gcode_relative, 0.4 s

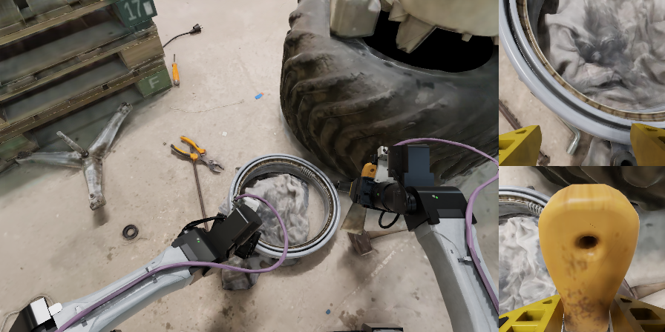R 331 -305 223, 48 1 -87, -20 -97 -12, 32. L 276 7 138, 49 -22 -84, -46 -88 -3, 63. Camera 65 -17 839, 50 -1 -87, -3 -100 -1

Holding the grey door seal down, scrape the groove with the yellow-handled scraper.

T1 G91 G1 X-30.6 Y-31.7 Z-13.1 A0.7 B7.4 C-1.6 S0.0
T2 G91 G1 X12.8 Y5.0 Z1.9 A2.3 B2.2 C7.3 S80.1
